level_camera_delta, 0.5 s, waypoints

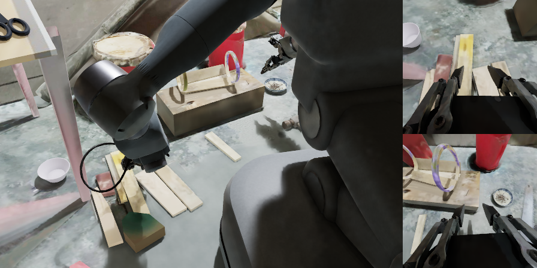R 253 733 1278, -38 79 48, 79 0 62, 44. L -211 852 880, -28 77 57, 90 -1 45, 55. Camera 921, 0 64 77, 100 0 0

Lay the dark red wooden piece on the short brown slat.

R500500500500500500501 L415509456500500501501
